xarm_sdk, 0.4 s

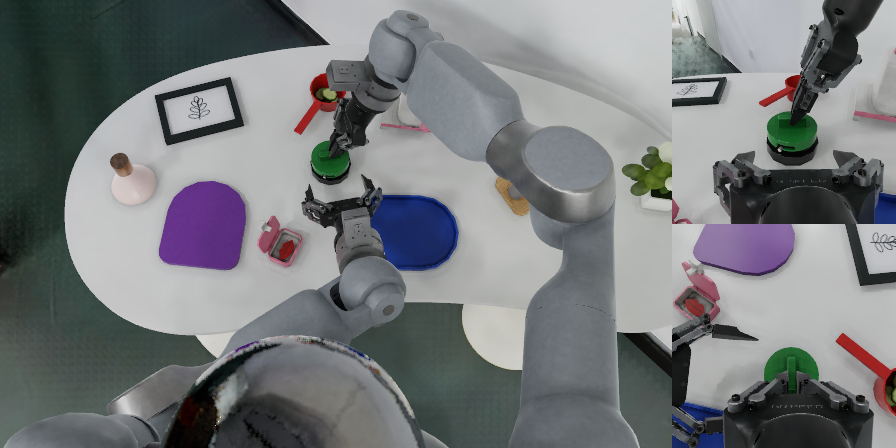R 599 12 56, -8 36 -93, 98 22 0, 10. L 554 3 35, 85 21 -49, 24 -97 0, 95. Camera 2 -20 1143, 39 2 -92, 4 -100 0
right.set_servo_cartesian([598.6, 12.4, 55.5, -179.8, -21.5, 102.4])
right.set_gripper_position(82)
left.set_servo_cartesian([554.2, 2.7, 35.0, 179.9, -60.8, 13.9])
left.set_gripper_position(792)

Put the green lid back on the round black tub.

right.set_servo_cartesian([598.9, 12.1, 45.8, -179.7, -21.5, 102.5])
right.set_gripper_position(0)
left.set_servo_cartesian([554.3, 2.8, 35.0, 180.1, -60.7, 13.7])
left.set_gripper_position(803)
